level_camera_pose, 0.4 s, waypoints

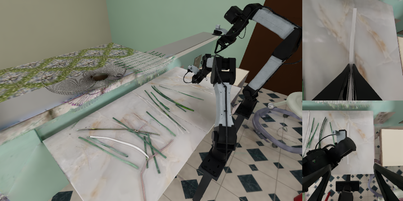R 430 305 932, -32 90 29, 66 -1 75, 98. L 322 563 977, -27 82 51, 65 -23 72, 8. Camera 617, 0 61 79, 100 0 0
R608576483468590529566499575098 L581641494473582551565477572008

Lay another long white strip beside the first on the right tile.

L580650494470583547564481574002
